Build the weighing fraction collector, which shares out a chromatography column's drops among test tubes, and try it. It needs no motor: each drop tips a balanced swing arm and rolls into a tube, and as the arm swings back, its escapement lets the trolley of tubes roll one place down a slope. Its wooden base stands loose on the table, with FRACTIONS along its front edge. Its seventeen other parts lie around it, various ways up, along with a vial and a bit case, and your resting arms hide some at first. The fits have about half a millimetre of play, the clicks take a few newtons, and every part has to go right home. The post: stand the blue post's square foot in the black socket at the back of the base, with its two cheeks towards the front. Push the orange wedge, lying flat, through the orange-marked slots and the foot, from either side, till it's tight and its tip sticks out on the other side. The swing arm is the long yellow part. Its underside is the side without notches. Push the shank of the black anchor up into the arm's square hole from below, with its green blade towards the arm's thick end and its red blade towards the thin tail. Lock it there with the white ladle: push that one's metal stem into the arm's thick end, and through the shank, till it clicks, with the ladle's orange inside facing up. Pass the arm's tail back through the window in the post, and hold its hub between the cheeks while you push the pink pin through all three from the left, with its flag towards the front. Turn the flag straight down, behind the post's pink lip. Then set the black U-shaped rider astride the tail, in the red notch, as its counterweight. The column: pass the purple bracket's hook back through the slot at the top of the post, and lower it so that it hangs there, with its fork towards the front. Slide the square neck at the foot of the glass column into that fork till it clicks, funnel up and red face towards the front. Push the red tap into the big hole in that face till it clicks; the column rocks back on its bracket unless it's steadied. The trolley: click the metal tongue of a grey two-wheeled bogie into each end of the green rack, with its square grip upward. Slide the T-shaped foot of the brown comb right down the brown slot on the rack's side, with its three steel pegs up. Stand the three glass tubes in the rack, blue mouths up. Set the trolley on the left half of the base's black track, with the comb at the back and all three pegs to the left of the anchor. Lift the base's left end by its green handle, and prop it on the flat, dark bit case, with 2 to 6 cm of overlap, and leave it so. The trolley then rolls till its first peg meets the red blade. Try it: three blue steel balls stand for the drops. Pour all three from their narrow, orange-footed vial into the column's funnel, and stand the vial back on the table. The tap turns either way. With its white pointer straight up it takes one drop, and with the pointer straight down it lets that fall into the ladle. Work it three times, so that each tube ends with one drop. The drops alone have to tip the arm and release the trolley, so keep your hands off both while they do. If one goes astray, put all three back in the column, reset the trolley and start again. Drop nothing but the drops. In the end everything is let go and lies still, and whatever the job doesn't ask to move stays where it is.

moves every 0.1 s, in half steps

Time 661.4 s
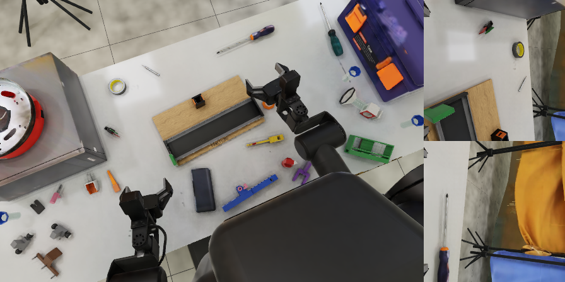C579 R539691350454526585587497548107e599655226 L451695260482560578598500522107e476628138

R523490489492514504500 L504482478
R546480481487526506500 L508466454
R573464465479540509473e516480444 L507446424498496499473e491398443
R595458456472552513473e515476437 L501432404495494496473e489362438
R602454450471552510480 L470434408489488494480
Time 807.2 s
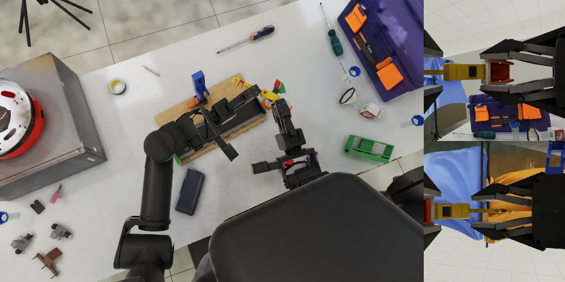C579 R547664311470485594498401484034e630639241 L533663319584490553501599517033e464658215

L443508475498494499500
L427508456496494499500e430494442
L405514446490482498500e428492405
L395516438484470498500
L391516432477460494500
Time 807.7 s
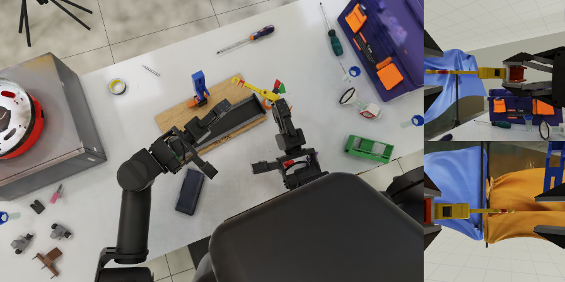C579 R547665311470485594498401484034e630639241 L509664308573493568502600509033e453657194

L383514436473454492500
L384518434472452490500
L386520434471454492500
L386526434472458494500e509448388
L386526434474460495500e506444402
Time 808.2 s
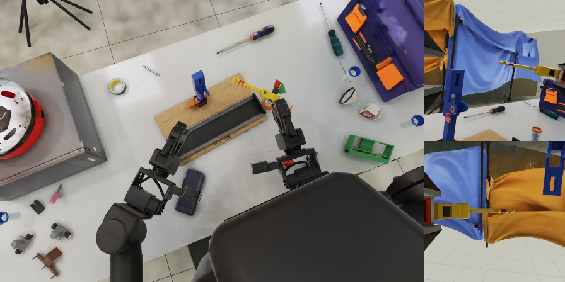C579 R547665311470485594498401484034e630639241 L479668293539508592511599487033e457648162

L390532434472462494500
L390532434473464492500
L388532433475466493500
L386532434474466495500
L387532435474466495500
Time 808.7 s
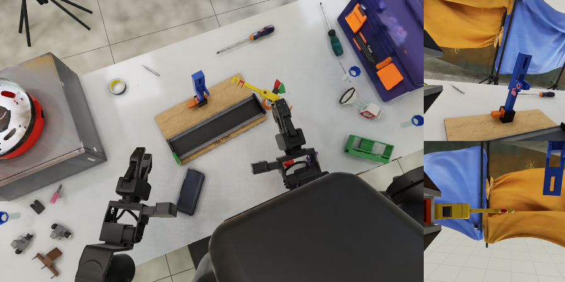C579 R547665311470485594498401484034e630639241 L450676277510528595525592470033e461636146

L387530435476468495500
L387530435477468494500e500464470
L387530435477468494500
L392532435475472493500
L389534436477472494500
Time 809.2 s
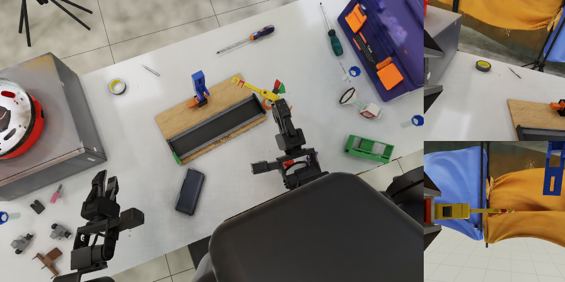C579 R547665311470485594498401484034e630639241 L422684261487548587541582461033e462629140

L387538437479472494500
L389540438479472492500
L389540438479472492500
L390538440482474491500e463496508
L389540442482476491500e455498511
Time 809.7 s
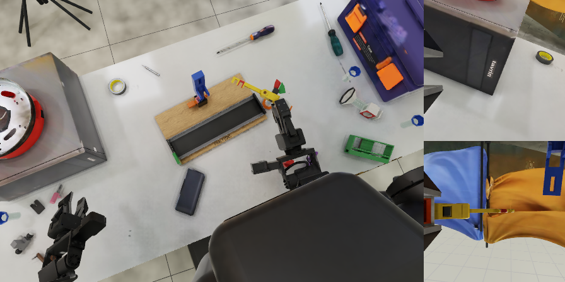C579 R547665311470485594498401484034e630639241 L394695244473564571558570459033e457629141

L390542440479476492500
L399538446484476492500
L408534454486480493500
L430526466489486496500
L449516477492490497500
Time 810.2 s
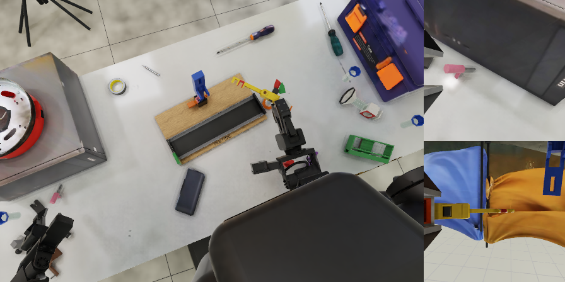C579 R547665311470485594498401484034e630639241 L374704233466575558569561461033e448630145

L477508487496494499500
L491498497
hold
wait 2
L493510508
L489522517
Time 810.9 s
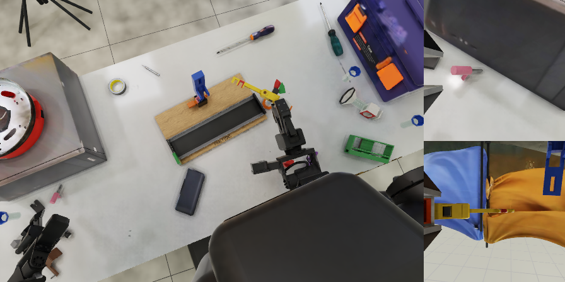C579 R547665311470485594498401484034e630639241 L370707232465576555570560462033e446631147

L483534528
L479538533
L481536534
L485532529
L489528524
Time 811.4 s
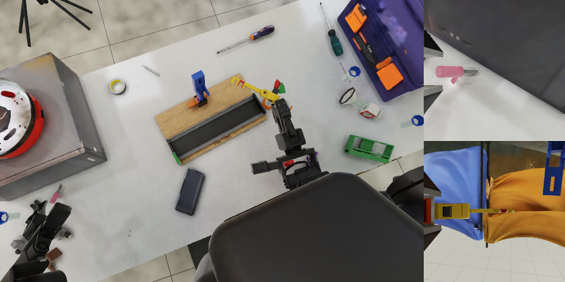C579 R547665311470485594498401484034e630639241 L365716239465576555570560462033e441636155

L492518516
L493514512
L493512512
L496512511
L496510511
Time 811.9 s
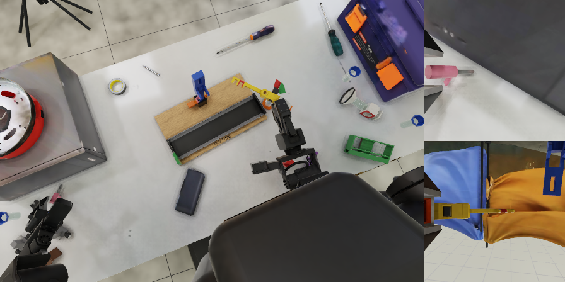C579 R547665311470485594498401484034e630639241 L364719242465576555570560462033e438638159

L495510509
L497506508
L498506506
L495508507
L496506505
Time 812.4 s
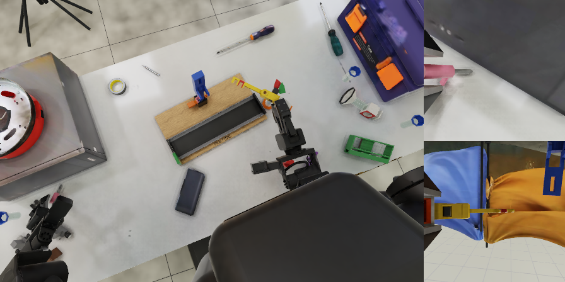C579 R547665311470485594498401484034e630639241 L363721243465576555570560462033e437638161

L499502504502502501467
L501500503500502500467
L500500500500500500479
L500500500500500500485
L500500500500500500485
L500500500500500500485
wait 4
R508506473497502503490 L500486500
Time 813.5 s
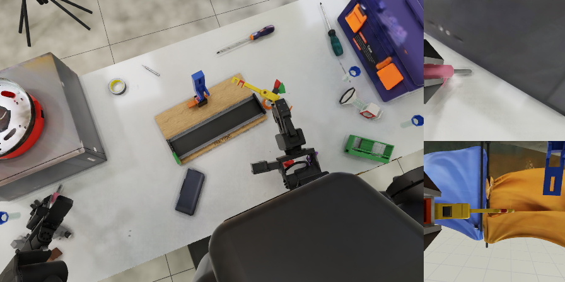C579 R547664310470485594498401483034e631639240 L363721244465575556570560462016e437638161

R517512447493502506490 L500474500
R516526446475506523490 L521438508498502493490
R510532461459508536490 L542410518496504488490
R502522490456512544490 L568410536496506482490
R495518513456512544490e498496459 L591432542495508473490
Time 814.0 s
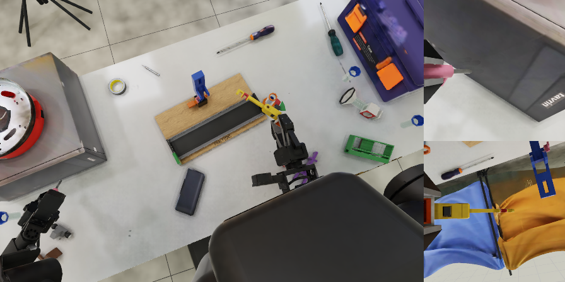C579 R549671301476504597521403509034e633636231 L371706247474580554575552458016e439635155

R484510522459512542490 L605448551494510470490
R480512520459514542490 L607458552492508469490
R465510513459514542490 L613466559493510468490e476498519
R457508506459512542490 L612468560493512466490e469500527
R449504498462512539490 L612474560492512465490
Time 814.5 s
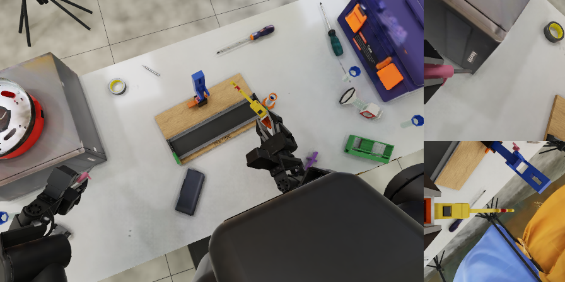C579 R540676304478534591558429540034e626640222 L399696260505588548583523450016e436635158

R448502496468512535490 L611476562492510465490
R434502488465510536490 L612478567492512463490
R460500494479506522490e455522483 L563486542497508480490e478510541
R489494502497504508490e492508505 L515492518e490500516
R503498503e508502518 Le497498503
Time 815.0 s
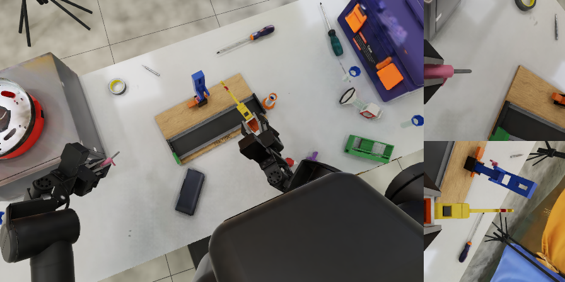C579 R530676302475548584574454548034e615646216 L419693271527586542583502444016e430638168

Re509502521 Le499500502
R465502491483504517490 L548494526494504481490
R427514479463508536490 L591490555489510462490
R410518478458512544490 L605486575491514456490
R430548487463512536490 L597490583489514453490
